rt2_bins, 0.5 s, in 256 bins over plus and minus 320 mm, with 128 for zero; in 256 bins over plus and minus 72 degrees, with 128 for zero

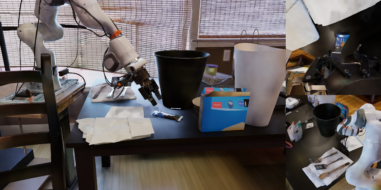R 684 -260 74, 57 -11 -82, 24 97 4, 75. Camera 743 -1223 430, -13 94 -32, 99 13 0

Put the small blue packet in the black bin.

0 133 127 112 128 128 128 41
